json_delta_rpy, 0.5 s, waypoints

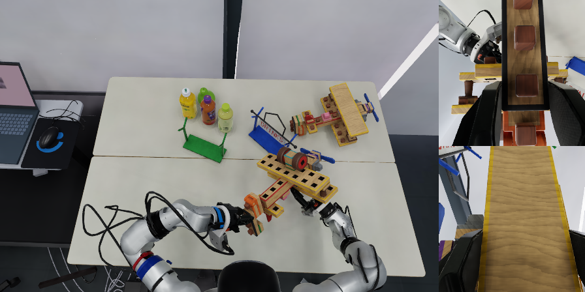R 349 -186 172, 74 67 5, -67 73 14, 63. L 225 -12 246, 22 -74 -64, 59 62 -51, 31. Camera 41 49 1048, 44 2 -90, 2 -100 -2

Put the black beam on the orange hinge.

{"right": {"position": {"x": 0.1, "y": -0.1, "z": 0.0}, "rotation": {"roll": 0.1, "pitch": 0.3, "yaw": -0.6}, "grip": 0.59}, "left": {"position": {"x": 1.1, "y": -2.1, "z": 0.4}, "rotation": {"roll": -0.3, "pitch": 0.5, "yaw": 0.0}, "grip": 0.20}}
